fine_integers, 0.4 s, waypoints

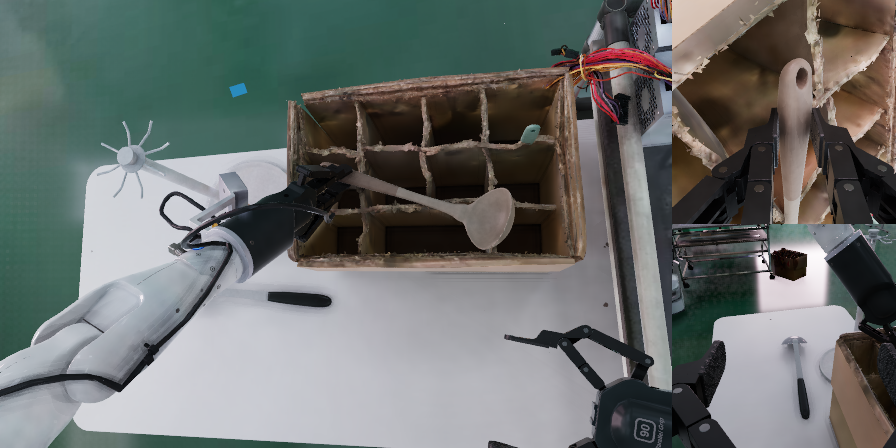R 352 -44 465, 15 98 -13, 99 -15 -2, 95. L 611 163 267, 56 -37 -74, 71 -24 66, 21. Camera 431 -19 983, 15 25 -96, 5 -97 -25
35238,-4369,46514,-14293,-12045,-12371,9540,61123,16325,26680,20263,13532,3719,2082

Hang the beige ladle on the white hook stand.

35238,-4369,46514,-14293,-12045,-12371,9540,60991,17852,32659,20161,13547,3792,0
